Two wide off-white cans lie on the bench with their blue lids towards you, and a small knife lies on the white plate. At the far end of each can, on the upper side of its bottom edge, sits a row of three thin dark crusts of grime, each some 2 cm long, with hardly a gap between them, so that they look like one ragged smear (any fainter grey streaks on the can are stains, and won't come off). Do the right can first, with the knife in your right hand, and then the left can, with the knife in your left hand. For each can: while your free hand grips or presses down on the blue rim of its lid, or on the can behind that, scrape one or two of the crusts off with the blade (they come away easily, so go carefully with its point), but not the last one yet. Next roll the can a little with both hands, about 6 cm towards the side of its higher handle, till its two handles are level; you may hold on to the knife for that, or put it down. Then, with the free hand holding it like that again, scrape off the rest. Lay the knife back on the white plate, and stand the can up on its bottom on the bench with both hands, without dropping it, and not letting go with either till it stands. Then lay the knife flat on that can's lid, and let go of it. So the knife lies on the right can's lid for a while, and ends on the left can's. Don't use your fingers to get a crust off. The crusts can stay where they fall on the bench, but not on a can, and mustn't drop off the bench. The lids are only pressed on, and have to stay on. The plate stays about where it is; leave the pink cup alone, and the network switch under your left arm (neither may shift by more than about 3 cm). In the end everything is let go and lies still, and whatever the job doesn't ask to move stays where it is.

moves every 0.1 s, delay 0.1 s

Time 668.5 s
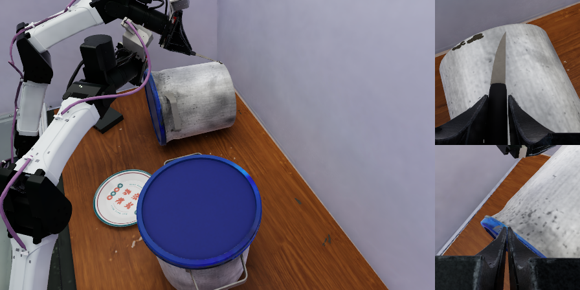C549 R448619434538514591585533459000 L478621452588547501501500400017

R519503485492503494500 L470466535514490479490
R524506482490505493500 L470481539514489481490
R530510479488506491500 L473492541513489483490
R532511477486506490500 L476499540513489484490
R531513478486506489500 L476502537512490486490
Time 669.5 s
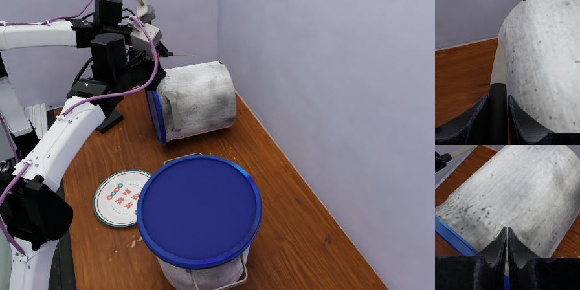C549 R463620423550522584585507448000 L457633471593529524522509403017

R514513492495503495500 L470509507508500493490
R508512498499502497500 L473511500507500494490
R504512502502501498500 L478513496506500495490
R504516502503500499500 L487511490505500496490
R504518502503500499500 L494508488504499497490
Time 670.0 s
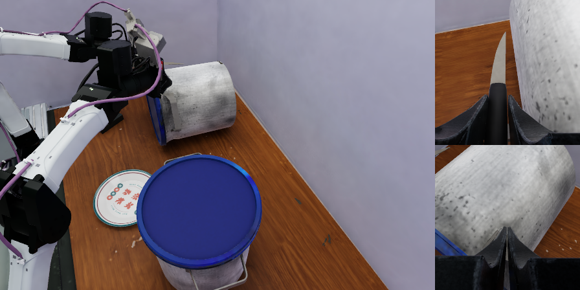C549 R466626420552526582584500446000 L448644471592527527525510404017

R506516499504500499500 L500500486504499497490
R508513496504499499500 L501497485504498497490
R510508490504499499500 L501494483504498497490
R512503487505499499500 L502497480502498499490
R512501484505498499500 L501500480
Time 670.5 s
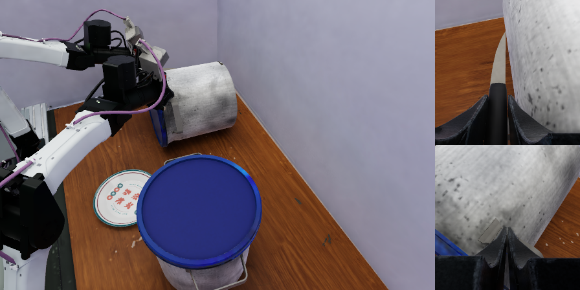C549 R467634418552527581584499446000 L448646467592526528526512404017

R511501483505497498500 L502503480
R511505481505497498500 L500506480
R510508480504497498500 L499508481
R510511480504497499500 L498507483499497501490
R511511480504497499500 L498504484500497500490
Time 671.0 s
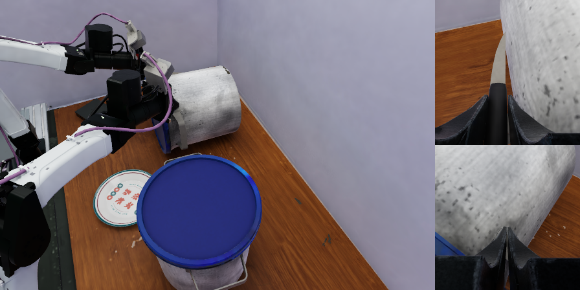C549 R471636408552525581584499446000 L451646460593526527525513404017

R510512481503497499500 L497502487500496499490
R510512482503497499500 L497501489500496499490
R508513485503497499500 L496498492501496499490
R507515486502497500500 L496498494501496499490
R505523489500497501500 L496500497
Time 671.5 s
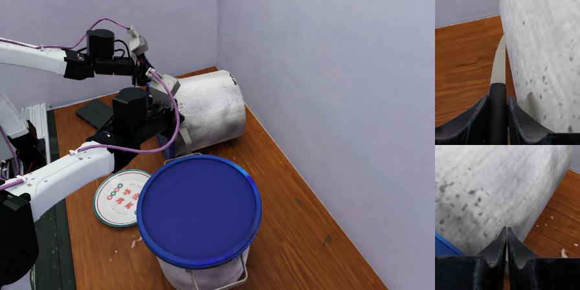C549 R475640400552524582584500446000 L453647454592527528525512404017

R502531492497498502500 L495501498501498499490
R501527496497498502500 L495501499
R499520499 L495501499
R500513501 L495501499
R500512501 L495501499
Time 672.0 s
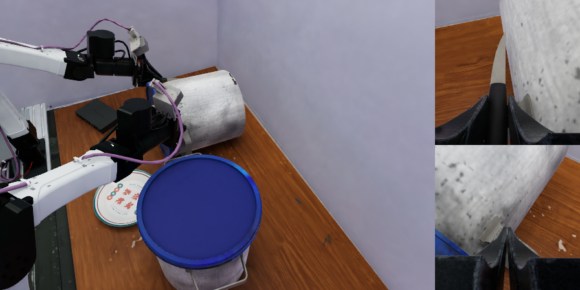C549 R476645397551527581585499447000 L453647454592527529526513404017

R500512501 L495501499
R501512501 L495501499
R502501501502499500500 L495497499
R503489500504499499500 L495493499500500500490
R502474498504499500500 L496491502498501504490
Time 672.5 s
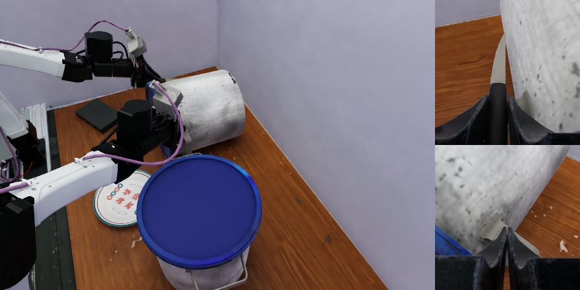C549 R476646397550526582585500448000 L452647453592526530527513405017

R499462496504499501500 L497491504495502508490
R492451496505499503500 L505482504494504509490
R485440498507498504500 L514472501494507508490
R479443504508498506500 L523472500493509508490
R474453509508498508500 L528481498492510510490
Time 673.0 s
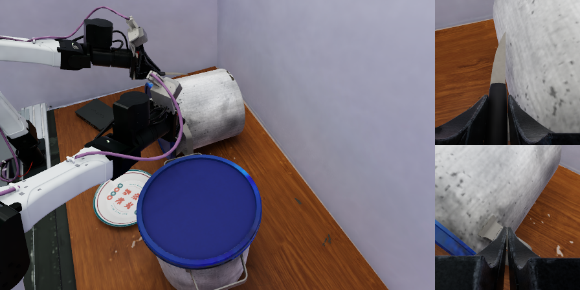C549 R475635396549523584586502449000 L454638453592530526524511404017

R471469515506498510500 L532491494491510512490
R467480522505498512500 L534494490490510513490
R465483529504497511500 L534493485491509512490
R468484534505498509500 L534491478492508510490
R473493536503499508500 L532492473493508509490
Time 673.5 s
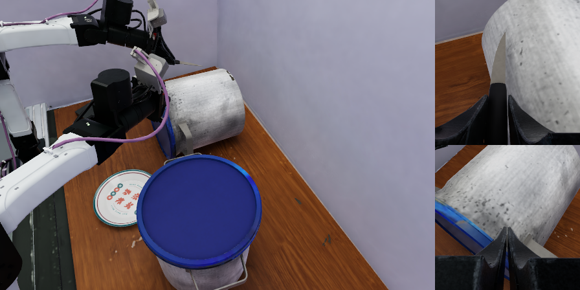C549 R466620401544516588588513454000 L467628453591539516515507401017

R476504535501500509500 L531492472494507508490
R480508532499501508500 L530493474495506508490
R483506527499501507500 L527495477495505507490
R487504520500501506500 L519499483496503507490
R492507513499502505500 L514502487496502507490
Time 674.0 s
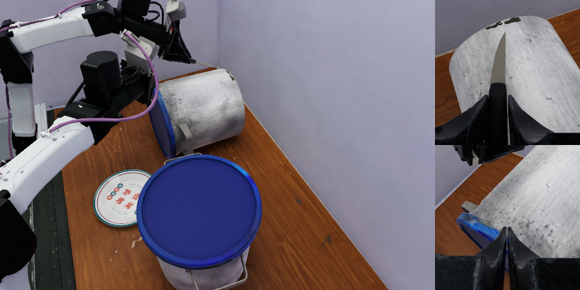C549 R458617413540515590588519457000 L481621442590542506505503400017

R496511509498502505500 L511503490497501507490
R498512508497502504500 L511502491497501505490
R498513508497502504500 L510503492498501505490
R498512507497502503500 L508505493498501505490
R498510507497502503500 L505503498499500504490
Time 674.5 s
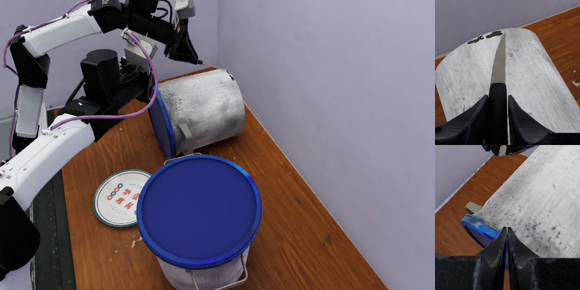C549 R457618414540516590588520457000 L486618437589545502502501400017

R497508506498501503500 L502502501499499503490
R497508506498501503500 L499501504500499502490
R497508506498501503500 L500498505500499500490
R497508506498501503500 L501498505
R497507505498501503500 L501499505
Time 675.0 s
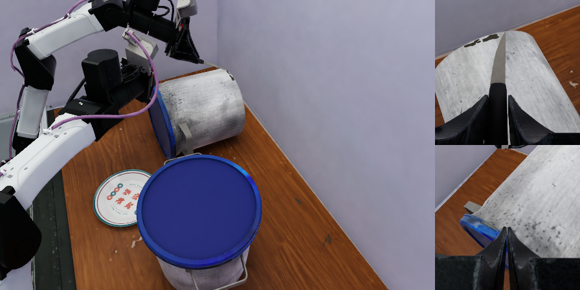C549 R457619415541516590588521457000 L486617436589545501501500400017

R497506503 L501499505
R498503501 L501500505
L501500505
R501497500 L501500505
R501497500 L501501504
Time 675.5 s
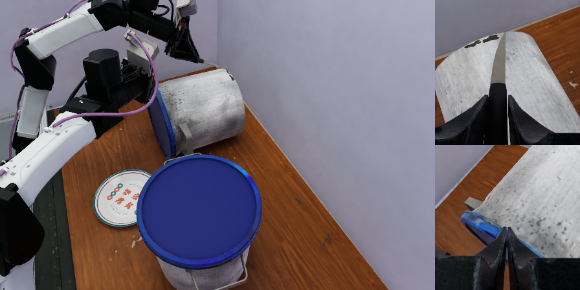C549 R456621416541519589587522456000 L486616436589545501501500400017

L501504503
L501507502
L501505501
hold
L500498500
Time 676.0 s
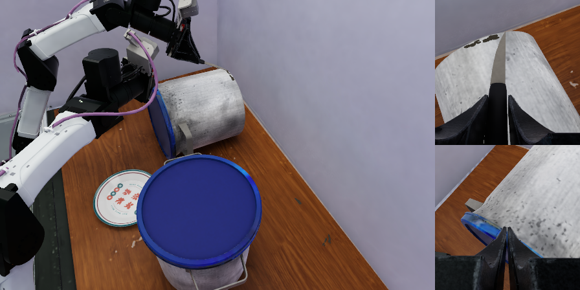C549 R456620416541519589587522456000 L487618436589546501501500400017

L499496500
L499496501
L499496500
L499496500
L499496500
L499496500
L500497500
L500497500
L500497500
L500497500
L500497500
L500497500
L500497500
L500497500
R500510505504502506500 L500503503500498501490
R501519509508504513500 L500508505500497502490
R501523508508503512500 L501514506499495504490
R501528504505503509500 L501519507498494506490
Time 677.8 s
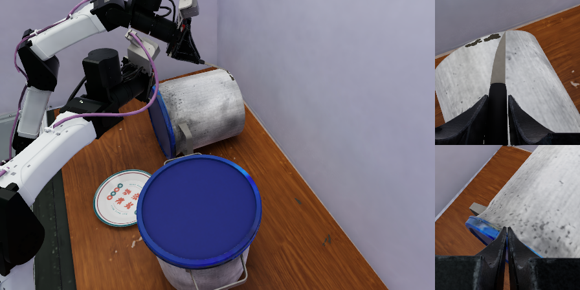C549 R456620417541517590585528456000 L487618437589546502502500400017

R500531502502502505500 L501524508498494507490
R500527501501501502500 L502529508497494509490
R501526499500501501500 L502530506497496509490
R501526498 L502529504497497508490
R501523498 L500526503498498507490
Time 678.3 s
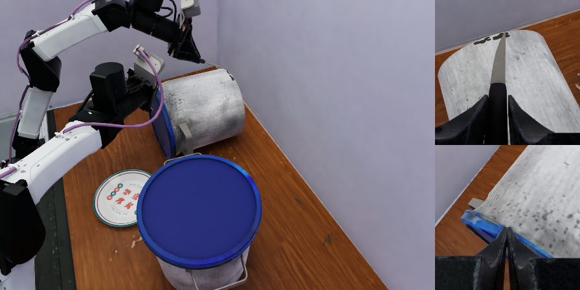C549 R456628418541516590584533456000 L487619439587548507508500400017

R500523497496501502500 L500522502498498506490
R500523495495501503500 L500522502498499506490
R500523495494501503500 L500521501498499506490
R500523495494501503500 L500520501498499506490
R500524496494501503500 L500519501499500505490
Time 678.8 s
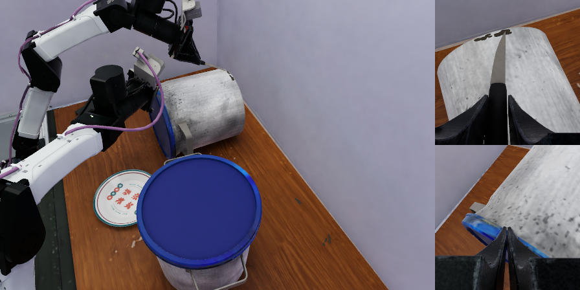C549 R456628418541513590584534457000 L487621439587549508509500400017

R500523495494501503500 L501517500499500505490
R500523495493501502500 L500511500499500503490
R500523495493501502500
R499522496492500502500 L500497500
R500522496492500502500 L500497500
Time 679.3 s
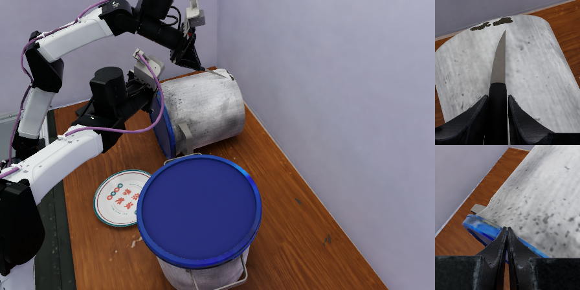C549 R456628418542511590583535457000 L487626440584554507510498400017

R500522496492500502500 L500497500
R499522496492500502500 L504499502501500499490
R499521497493500502500 L509501504501500498490
R499521497493500502500 L513502506502500496490
R499521497493500502500 L516502506502500495490
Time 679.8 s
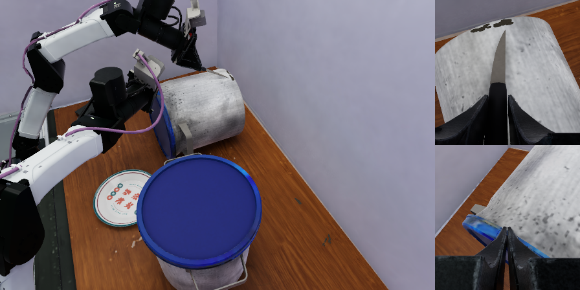C549 R456628418542511590583535457000 L488626440584553507510499400017

R499521497493500502500 L517502507502500494490
R499521497493500502500 L519502507502500494490
R500521497492500502500 L516486506503500490490
R500521497492500502500 L512469504504500486490
R500521497492500502500 L507451501505500483490
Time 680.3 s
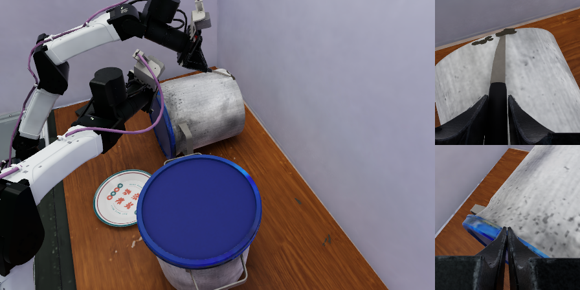C549 R456628418542511590583535457000 L492628441586550508510499400017

R499521497492500502500 L505449501505500483490
R499521497492500502500 L490453502504500489490
R499521497492500502500 L477457503503501494490
R500520497493500502500 L468453505502501495490
R500521497492500502500 L461449507502501495490
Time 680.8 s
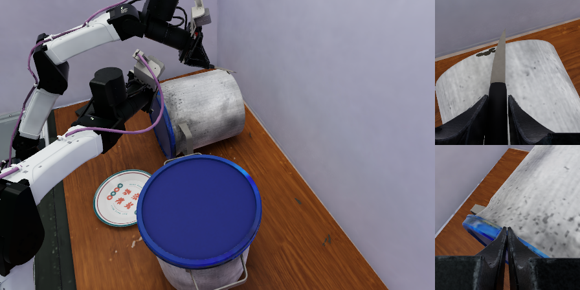C549 R456628418542511590583535457000 L493625442588547509510500401017

R500521497492500502500 L471467505501502498490
R499521497492500502500 L482488501500503501490
R499521497492500502500 L493508497499504504490
R499521497492500502500 L495516495498504506490
R500520497493500502500 L495519497498504507490
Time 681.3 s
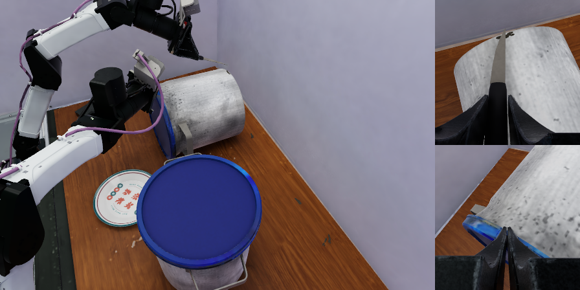C549 R456628418542511590583535457000 L485621446586549511513499401017

R500520497493500502500 L497517498498503506490
R500521497492500502500 L498512498499503504490
R499521497492500502500 L499503498499503501490
R499521497492500502500 L499497497500504499490
R499520497493500502500 L499497497500504499490
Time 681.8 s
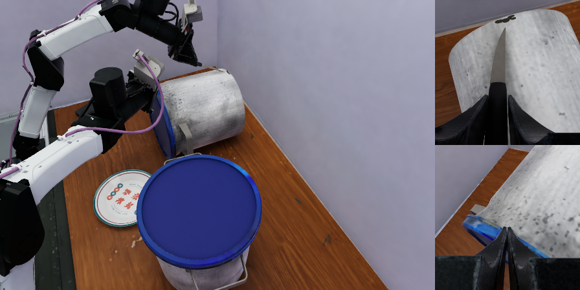C549 R456628418542511590583535457000 L484626446583555510513498401017

R500521497493500502500 L499497497500503499490
R500520497493500502500 L504499498501503498490
R500521497492500502500 L509501499501503497490
R499520497492500502500 L514501501501502495490
R499520497492500502500 L519502503502501494490
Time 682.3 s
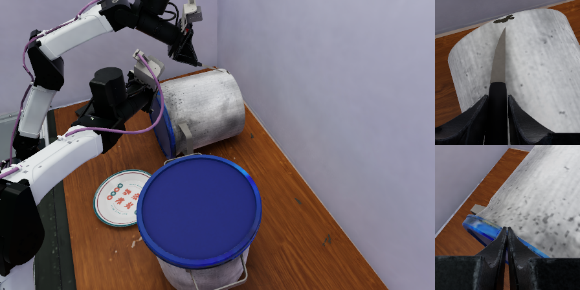C549 R456628418542511590583535457000 L485626446583555508511498401017

R499520497493500502500 L522503506502501493490
R500521497492500502500 L523504507502500493490
R499520497492500502500 L518489506503500491490
R499518497492500502500 L512474505505500488490
R498517497492500502500 L507459504506500485490
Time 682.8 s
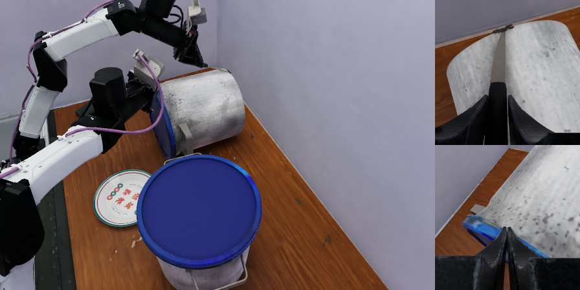C549 R456628418542511590583535457000 L489628447585551508510499401017

R498517497492501502500 L505447504507499483490
R497506498493501502500 L496451497505500487490
R495497499493501501500 L489455492503500491490
R494491500494501501500 L485457489502500493490
R493486502496501500500 L483460486502500495490
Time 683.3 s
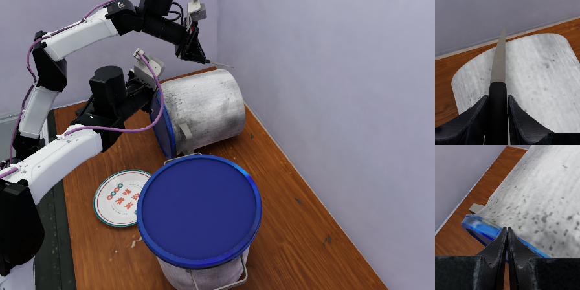C549 R457628418543514589582535455000 L490624448588547509510500400017

R492486504 L485465488502500495490
R492482505 L486470489501500496490
R493478506503499498500 L488472489501500496490
R494474507504499498500 L489475488501500497490
R495471508506499497500 L490477487
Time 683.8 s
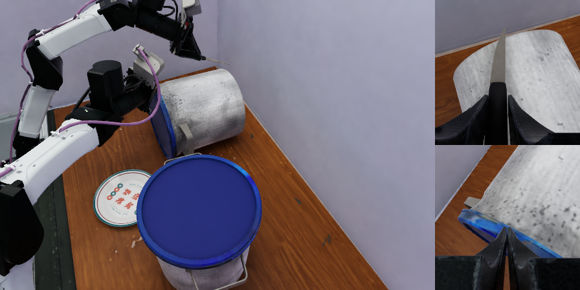C549 R456628416544520587581533451000 L487621447588547509510500400017

R495468508507498497500 L491477486501500497490
R495465508508498497500 L491476485501500497490
R495464509509498497500 L491476486501499497490
R495464509509498496500 L491476489501499496490
R495464509510498496500 L492474492502499495490
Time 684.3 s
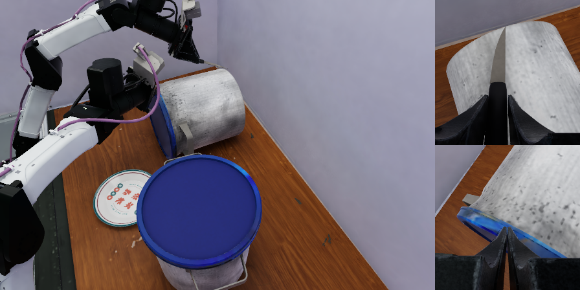C549 R456628416544523587581532450000 L486623444586550507509499400017

R496464509510498496500 L493472493502498494490
R496464509510498496500 L493474494502498495490
R496464509510498496500 L494476494502498495490
R496465509510498496500 L495479495501499495490
R497468506509499497500 L497485496501499497490
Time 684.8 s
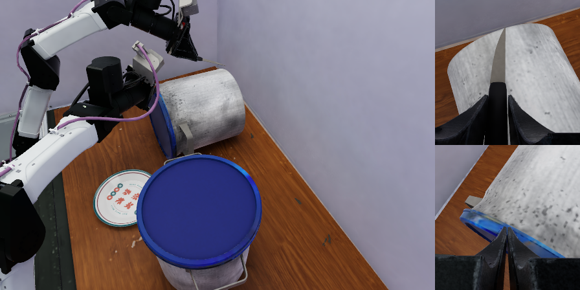C549 R455627417544521587581532451000 L484619443587548508509500400017

R499475504507499497500 L500493500
R500484502505500498500 L504501502
R501491501503500498500 L505503502
R500496500 L505503501
R500498500 L504504501
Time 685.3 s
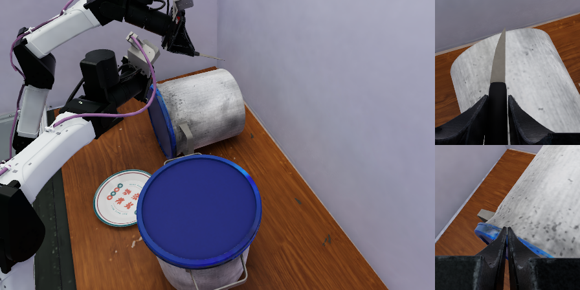C549 R455620419544514589582533454000 L483614442588546509510501401017

L504508501
L504510501
R500502499 L504510501
R500502499 L503507500
R500502499
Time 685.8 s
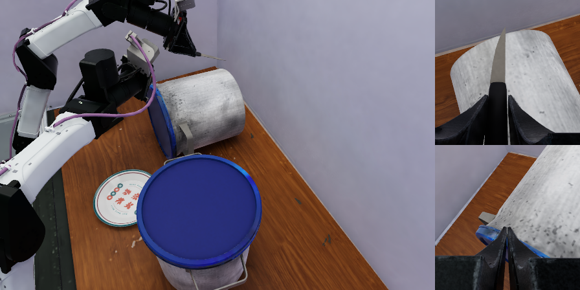C549 R455619419544513589583533454000 L484616442588547509510501401017

R500502499 L499497499
R500502499 L498497499
R500502499 L498497499
R500502499 L499497499
R500502499 L498497499
R500502499 L499497499
R500502499 L499497500
R500502499 L499497500
R505500485498502499538 L495493499500500498490
R511497471497504497538 L492489498
R515494461496506496532 L490487497501500497490
R519482453497507494500 L488482497501500495490
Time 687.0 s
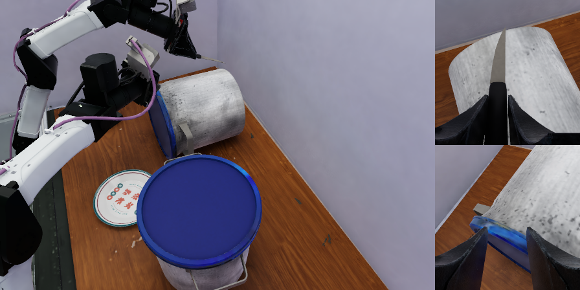C549 R454623416544517588583531453037 L484617442588547509510500401017

R523475449498509493500 L486481496501500495490
R525481448497509494500 L487479496501500494490
R524490449495509495500 L485481495501500494490
R523498449493509495500 L482485493501500494490
R521504451492508496500 L480489492501500495490
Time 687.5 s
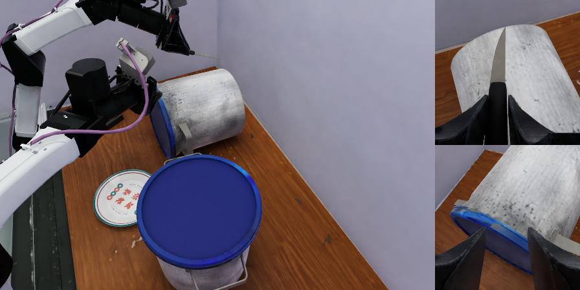C549 R459616399551515585581524447038 L479613441589545509510501401017

R521504449492508496500 L475487489501500493490
R520501449492508496500 L471486487501500492490
R520500451493508496500 L469488487500500492490
R519500451493508496500 L466488486500499492490
R519502451492508496500 L465490486500499492490
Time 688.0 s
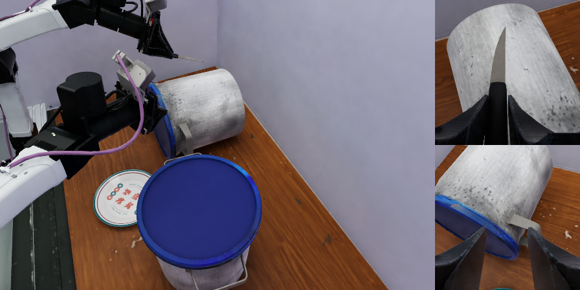C549 R465615383558518579578516439038 L467612436590543509510501400017

R518504452492507496500 L465495485500499494490
R518504451492507496500 L464497485500499494490
R517504451492507497500 L463498485500499494490
R516504453492507497500 L464501487500499495490
R516504454492507497500 L463502486500498495490
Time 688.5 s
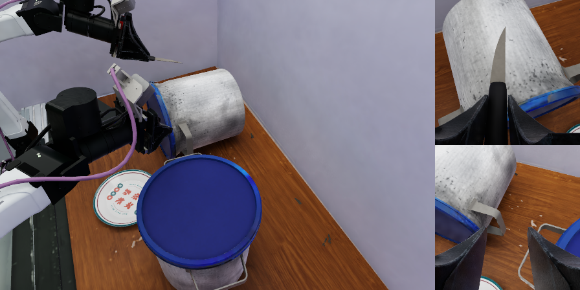C549 R470613366565519573573508432038 L451611429592538508509500400017

R516506454492506497500 L464502485500498495490
R515507457492506498500 L467506485500498495490
R513508468494505499500 L470511482500498495490
R509508481496503500500 L473516480500498495490
R507510489496502501500 L477520478499499495490
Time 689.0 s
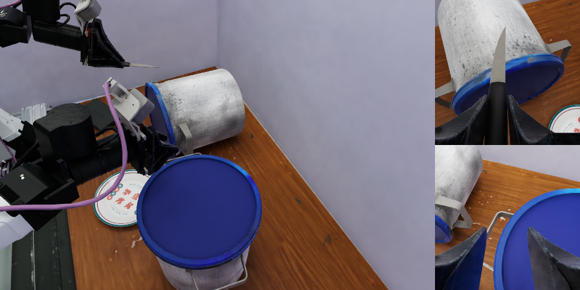C549 R475611351572518567568501426038 L435611421594532508508500400017

R506511493497501502500 L481523477499499495490
R505510494497501502500 L485525477499499494490
R504509495498500502500 L488526477499499495490
R503509496498500502500 L491527476499498495490
R503509496498500502500 L492526476499498494490
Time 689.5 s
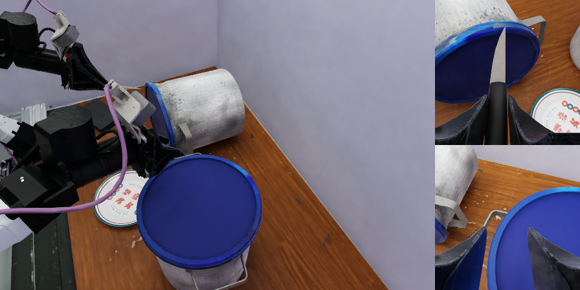C549 R476611350573519566567500426038 L425620408596527503503500400017

R503509496498500502500 L494526478499497494490
R502508497498500502500 L500530480499497496490
R501505498 L506530481499496497490
R500502500 L511532482499497498490
L513534480499497497490
